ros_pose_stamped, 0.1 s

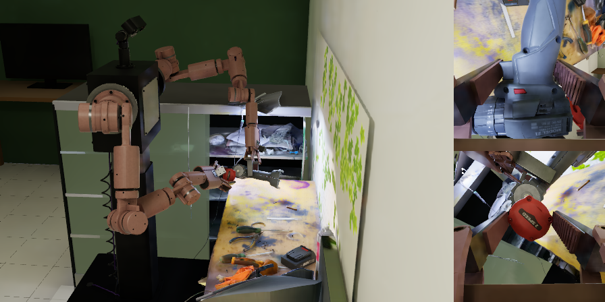R 330 4 177, 43 85 -30, 53 -50 -68, 58. L 421 60 159, 7 -52 -85, -28 -83 48, 63. Camera 508 -1776 931, -10 93 -34, 99 10 0
right_pose: {position: {x: 0.3299, y: 0.0043, z: 0.1772}, orientation: {x: -0.796, y: -0.123, z: -0.345, w: 0.482}}
right_gripper: {position: 0.0575}
left_pose: {position: {x: 0.4210, y: 0.0598, z: 0.1592}, orientation: {x: 0.955, y: -0.125, z: 0.070, w: 0.261}}
left_gripper: {position: 0.0626}

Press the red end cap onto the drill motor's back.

right_pose: {position: {x: 0.3525, y: 0.0161, z: 0.1914}, orientation: {x: -0.796, y: -0.128, z: -0.351, w: 0.477}}
right_gripper: {position: 0.0395}
left_pose: {position: {x: 0.4211, y: 0.0599, z: 0.1591}, orientation: {x: 0.955, y: -0.125, z: 0.069, w: 0.262}}
left_gripper: {position: 0.0403}
